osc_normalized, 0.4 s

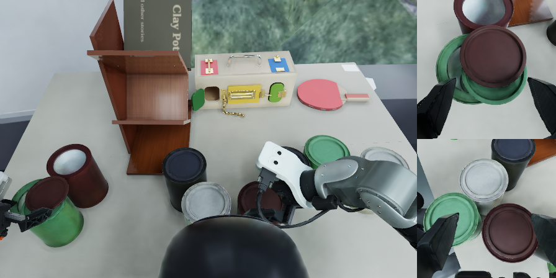R 270 -59 212, 27 66 -70, 92 -39 -1, 80. L 265 382 168, 68 -17 -71, -23 -97 2, 80. Camera 7 7 674, 65 4 -76, 3 -100 -3

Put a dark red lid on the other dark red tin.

[0.000, 0.000, 0.000, 0.000, 0.000, 0.000, -1.00, 0.049, -0.014, -0.051, 0.002, -0.001, 0.003, -0.99]
